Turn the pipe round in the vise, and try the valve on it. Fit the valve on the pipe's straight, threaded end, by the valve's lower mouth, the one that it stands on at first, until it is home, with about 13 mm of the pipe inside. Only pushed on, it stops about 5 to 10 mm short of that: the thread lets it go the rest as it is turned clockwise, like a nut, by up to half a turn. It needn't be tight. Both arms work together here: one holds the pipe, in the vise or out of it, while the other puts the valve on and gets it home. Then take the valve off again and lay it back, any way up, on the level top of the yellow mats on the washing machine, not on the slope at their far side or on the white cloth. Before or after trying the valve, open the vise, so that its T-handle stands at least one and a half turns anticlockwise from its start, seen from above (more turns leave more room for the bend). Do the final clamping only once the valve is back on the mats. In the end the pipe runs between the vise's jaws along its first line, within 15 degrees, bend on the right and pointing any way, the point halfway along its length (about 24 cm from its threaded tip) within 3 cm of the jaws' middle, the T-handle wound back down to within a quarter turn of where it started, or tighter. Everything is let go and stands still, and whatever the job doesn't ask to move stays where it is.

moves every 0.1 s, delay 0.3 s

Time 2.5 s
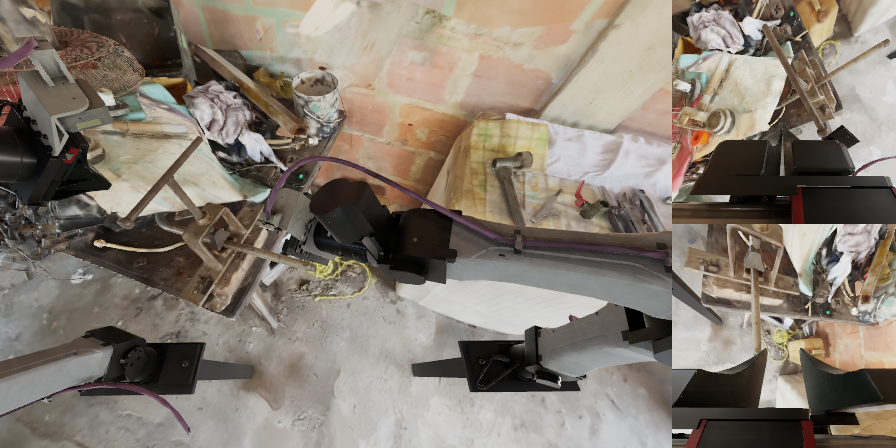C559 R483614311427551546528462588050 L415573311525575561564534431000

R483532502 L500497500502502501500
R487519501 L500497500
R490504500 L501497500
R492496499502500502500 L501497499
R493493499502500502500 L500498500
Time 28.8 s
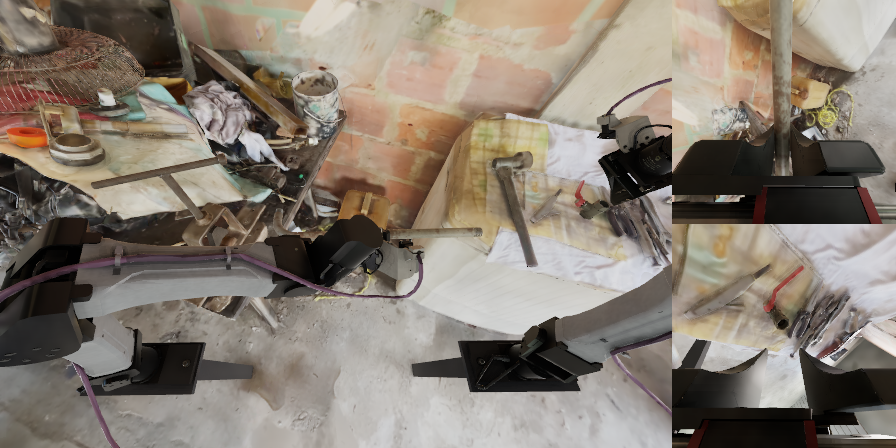C559 R662613337525592530589466530049 L518624320561551560507573432019

R506503504 L523504512483527487490
R506503503 L510506511486527487490
R506503504 L501508511488526486490
R505503502 L494511505491526487490
R503502501 L488519499492525489490
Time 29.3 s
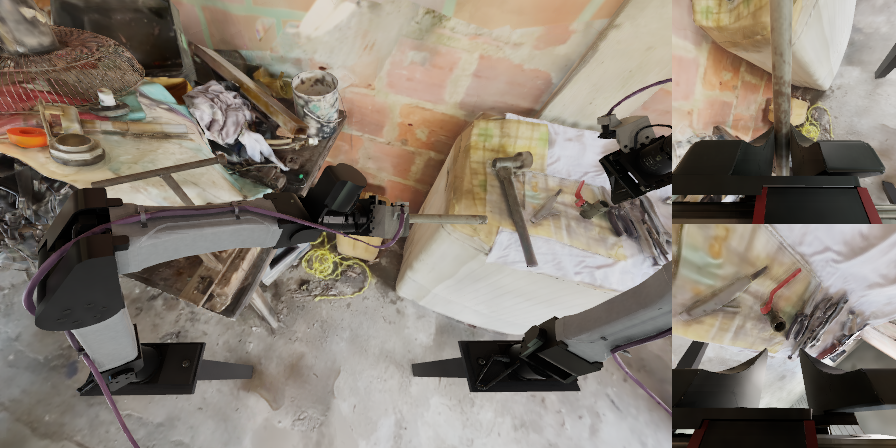C559 R663613338525592531589466531049 L521627333579553530498552415019

L487526492492523493490
L490526489493521495490
L496520487495518496490
L500515487496516496490
L503512487498513497490
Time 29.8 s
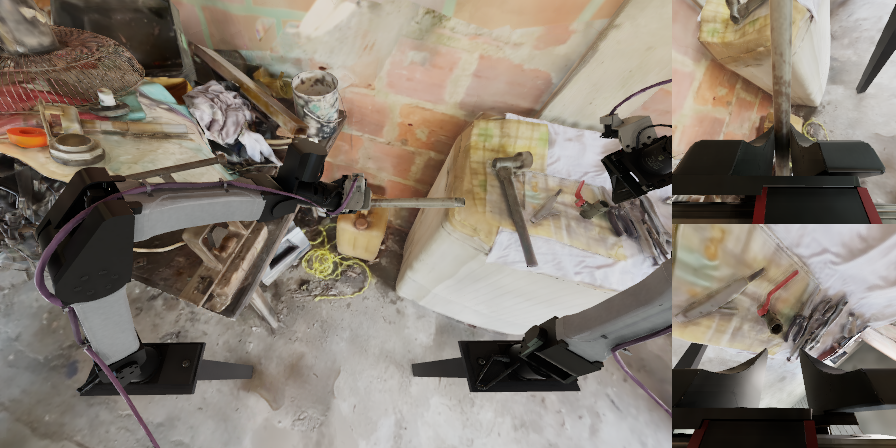C559 R664614338523592531589467532049 L514628341590542513491546412019

L504511488498511498490
L504512489498509499490
L504513490498508499490
L503513491499507500490
L503513492499506500490
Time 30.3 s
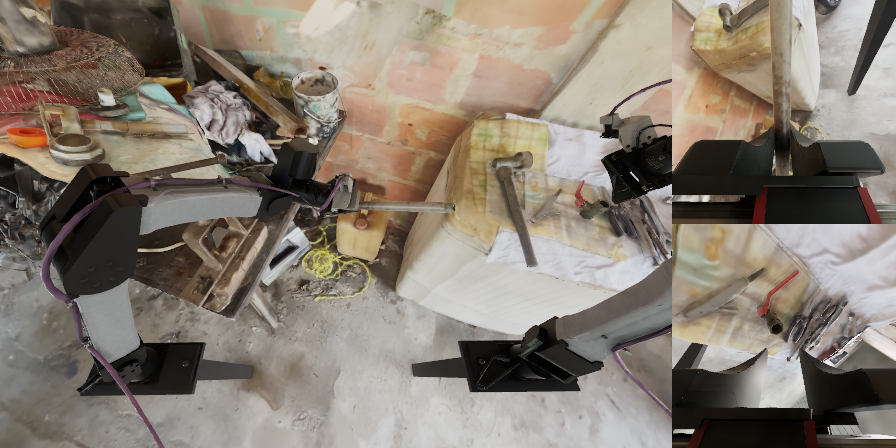C559 R664614338523592531589467532049 L512629340592539503485544412019

L502512493498505500490
L502508494499504500490
L502502496
L501498498
L501497500
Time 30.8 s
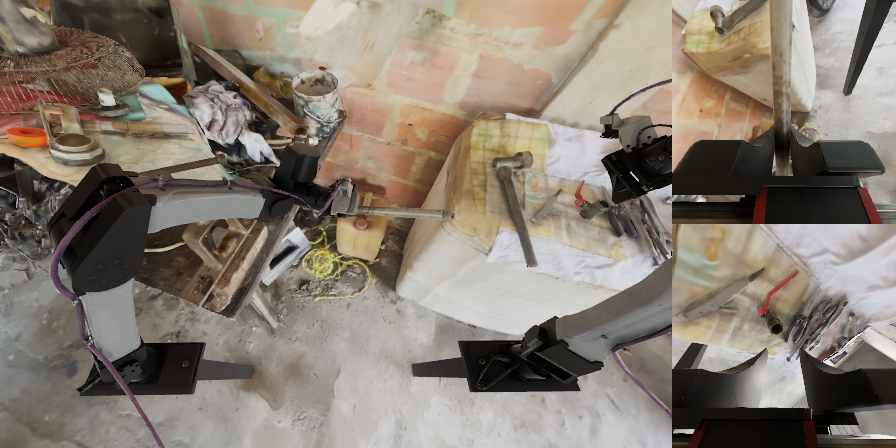C559 R664614338523592531589467532049 L513633338592539498480543412019

L501498500
L501498500
R500504501497500503500
R501509501494500505500
R503518503489501509500
R504524503485501512500
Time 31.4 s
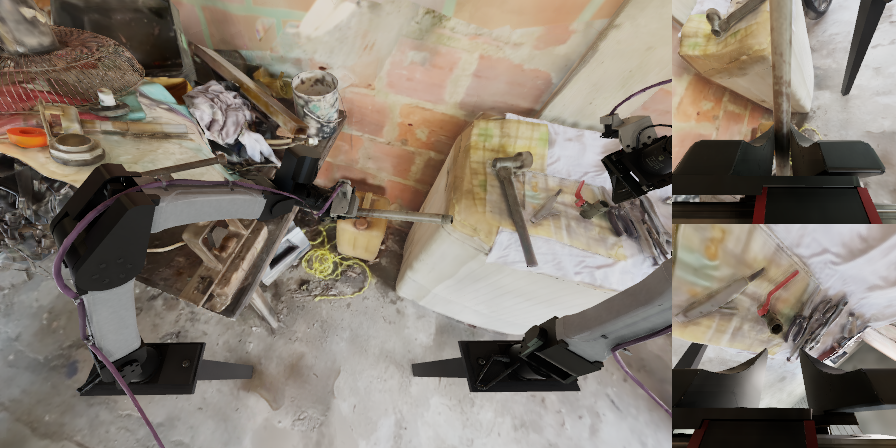C559 R664614338522593530589468532049 L513633338592539497479543412019

R505526505486501513500
R505525506488501512500
R502521506492501509500
R500519505495500506500
R498516503496500504500 L500498501
